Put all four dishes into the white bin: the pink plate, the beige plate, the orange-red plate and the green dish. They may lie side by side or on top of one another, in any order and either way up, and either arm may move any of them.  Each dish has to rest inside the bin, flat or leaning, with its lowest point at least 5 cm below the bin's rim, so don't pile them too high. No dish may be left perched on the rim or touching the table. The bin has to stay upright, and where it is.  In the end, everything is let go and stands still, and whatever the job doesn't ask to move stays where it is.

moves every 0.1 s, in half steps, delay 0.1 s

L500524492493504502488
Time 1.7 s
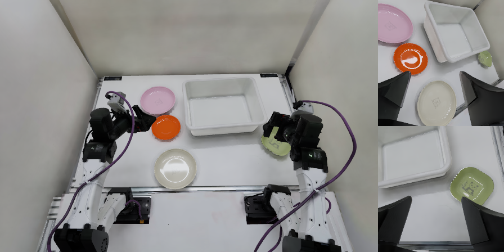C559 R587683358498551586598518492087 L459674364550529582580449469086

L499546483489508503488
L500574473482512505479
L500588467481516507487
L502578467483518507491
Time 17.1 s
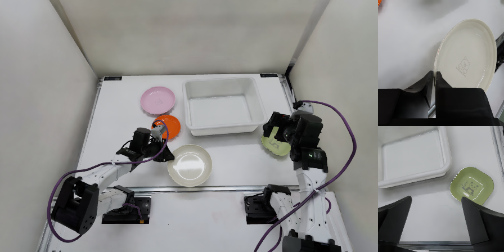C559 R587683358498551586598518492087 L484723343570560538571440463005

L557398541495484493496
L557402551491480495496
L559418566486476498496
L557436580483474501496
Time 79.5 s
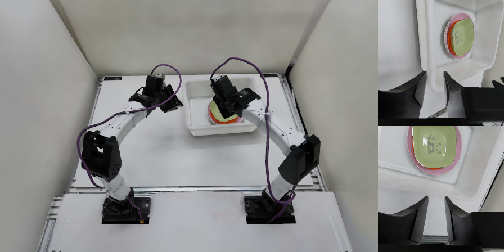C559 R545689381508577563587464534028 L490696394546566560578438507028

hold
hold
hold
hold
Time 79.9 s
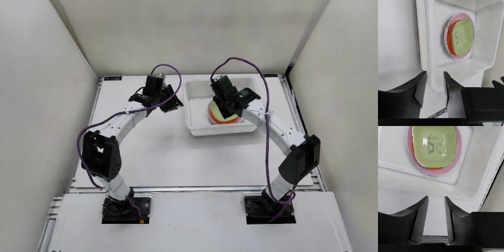C559 R545689381508577563587464534028 L490696394546566560578438507028

hold
hold
hold
hold
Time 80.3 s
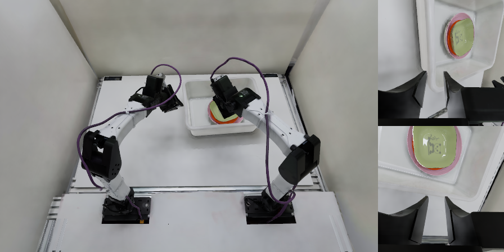C559 R545689382508577563587464534028 L490696394546566560578438507028

hold
hold
hold
hold
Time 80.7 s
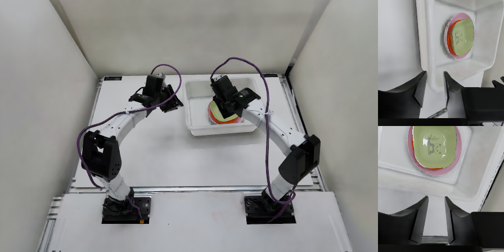C559 R545689382508577563587464534028 L490696394546566560578438507028

done
